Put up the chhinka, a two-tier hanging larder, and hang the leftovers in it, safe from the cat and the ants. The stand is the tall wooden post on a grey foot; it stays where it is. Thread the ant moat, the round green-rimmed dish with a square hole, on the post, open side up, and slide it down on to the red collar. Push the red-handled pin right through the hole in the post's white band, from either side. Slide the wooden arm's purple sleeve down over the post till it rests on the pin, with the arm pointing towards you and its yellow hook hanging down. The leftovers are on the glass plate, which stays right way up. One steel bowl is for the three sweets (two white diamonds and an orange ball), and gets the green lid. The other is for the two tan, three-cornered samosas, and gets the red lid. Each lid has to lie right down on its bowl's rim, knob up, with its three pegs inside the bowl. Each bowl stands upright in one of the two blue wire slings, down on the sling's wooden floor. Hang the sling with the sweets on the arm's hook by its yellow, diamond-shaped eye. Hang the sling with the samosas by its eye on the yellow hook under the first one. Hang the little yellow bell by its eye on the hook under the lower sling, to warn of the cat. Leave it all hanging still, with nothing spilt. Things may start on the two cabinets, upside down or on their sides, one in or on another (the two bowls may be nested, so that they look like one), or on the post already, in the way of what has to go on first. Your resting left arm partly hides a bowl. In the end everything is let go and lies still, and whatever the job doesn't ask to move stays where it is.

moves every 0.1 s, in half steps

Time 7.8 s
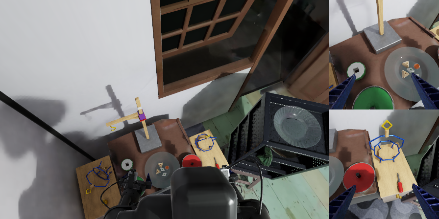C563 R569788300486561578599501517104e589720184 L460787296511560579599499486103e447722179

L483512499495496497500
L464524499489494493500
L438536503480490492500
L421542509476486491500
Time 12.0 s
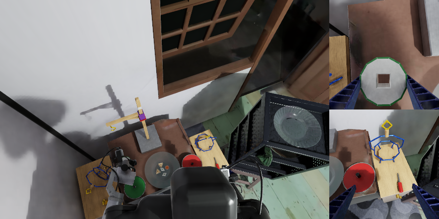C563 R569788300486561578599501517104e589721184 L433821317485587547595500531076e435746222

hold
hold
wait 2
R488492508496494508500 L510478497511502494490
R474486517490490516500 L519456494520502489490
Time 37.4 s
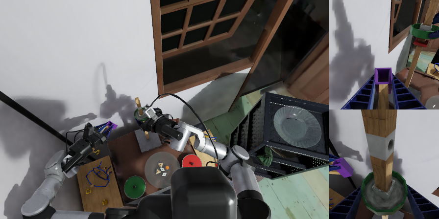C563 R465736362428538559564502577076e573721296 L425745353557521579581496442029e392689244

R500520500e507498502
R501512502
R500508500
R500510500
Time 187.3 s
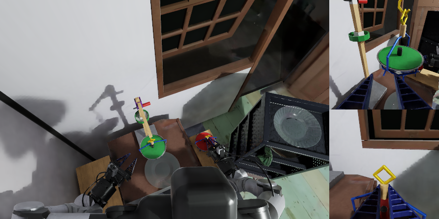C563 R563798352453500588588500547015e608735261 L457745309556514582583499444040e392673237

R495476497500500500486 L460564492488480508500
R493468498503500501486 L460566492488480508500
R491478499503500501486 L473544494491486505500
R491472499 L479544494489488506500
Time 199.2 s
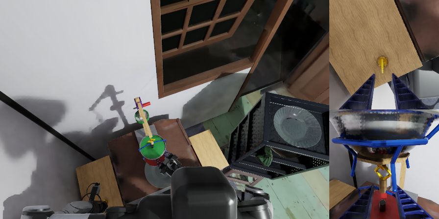C563 R485774319424500565565498576039e597744254 L404819258502596526600500494032e391685236

R552502452 L498538513
R534502468 L498522507
R524502476 L500518506
R527500474 L501524508
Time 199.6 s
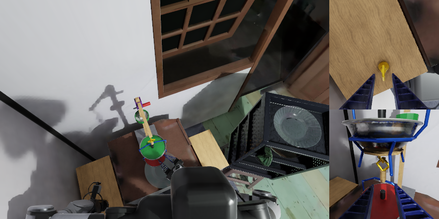C563 R492774313424500565565498576039e603742251 L404825260502596526600500494032e392690236

R521506481 L502516508500500500468
R506504494 L501504504500500500468
L501500502500500500483
hold
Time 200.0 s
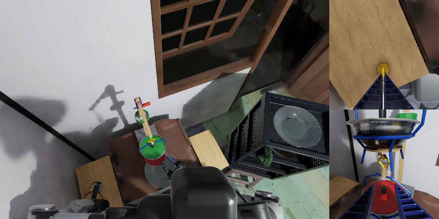C563 R493774312424500565565499576039e605741250 L404826260502597526600500494004e392691236

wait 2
L501482502
L501464502
L500458500
L504462499
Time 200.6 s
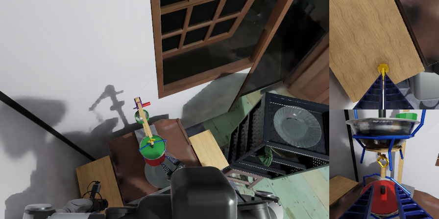C563 R493774312424500565565499576039e605741250 L404819260502597526600500494004e391686237

L504468499
L502476499
L500482500
L502484499
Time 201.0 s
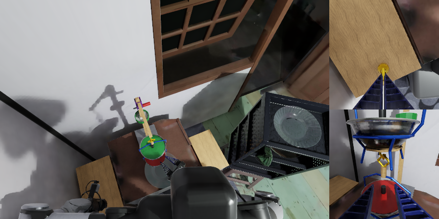C563 R494774312424501565565499576039e605741250 L404815260501597526600500494004e391681237

L504486499
L502488499
L500490500
L500490500
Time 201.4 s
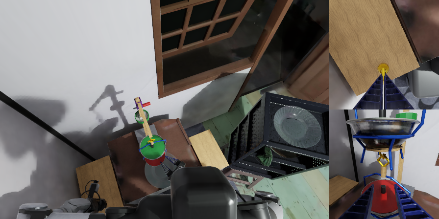C563 R494774312424501565565499576039e605741250 L404812260501597526600500494004e391678237

L502488499
L502490499
L502496499
hold
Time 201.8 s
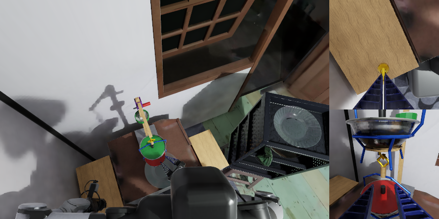C563 R494774312424501565565499576039e605741250 L404811260501596526600500494004e391678237

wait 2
R492510496498496492500 L523506507507504502497
R486520490498490486500 L543514516512508505497
R481516481498478482500 L574526522520510504497
R477516474499470477500 L588530530527512504497
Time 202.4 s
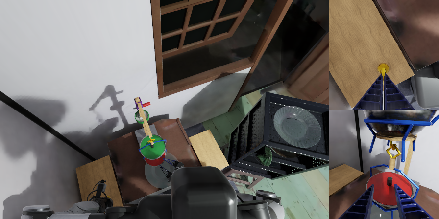C563 R491779308418512556555493583039e607739251 L414815265500593538599505487004e391686235

R478496463504466480510 L602526530527510493497
R478484452507462483510 L600520535530510488497
R481480441508458487511 L591494529526510477497
R479478435511456488506 L588468524521512466497
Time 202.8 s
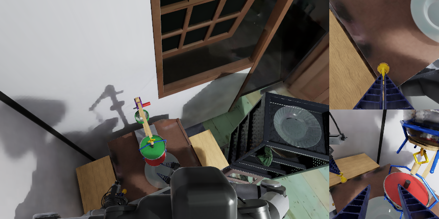C563 R487778297408521532529483594052e611733262 L436815272516582555598494479004e393697230

R477488430511456488507 L570440515514516464497e496466476
R474496426509456489505 L557422507508518466497e491444486
R470514428505460488500 L551412502504520473497
R466528433504462486500 L553408502503522476497
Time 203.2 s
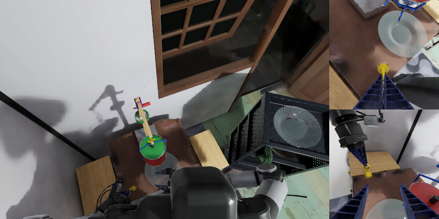C563 R482779283404529505498477597058e609725277 L448798274542571556590473465004e392686229

R470530447501470489500 L551408500501524479497
R478526465499480492500e464496533 L546412500501524483497
R490514482499490496500 L537430503500518487497
R496502493 L527450500499514492497
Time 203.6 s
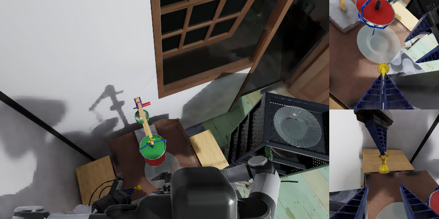C563 R478784277406534493485478596058e603724284 L457782274558565548580463453004e392673235

L513476500501508496497
L504494501
R497498499
R497498499
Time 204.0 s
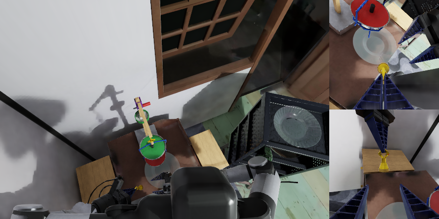C563 R478784277406533493485478596058e602724284 L458781274560565547579462451004e392671236

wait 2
R480504498
R461510498502500499500
R455514498
R460516498
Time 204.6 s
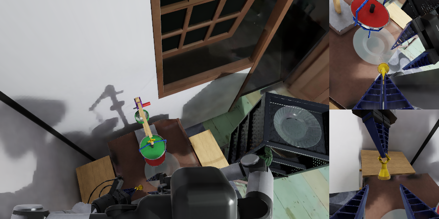C563 R471785276406533493485477596058e595726286 L458781274560565547579462451004e392671236

R470514499
R477512499
R479510500
R481508500
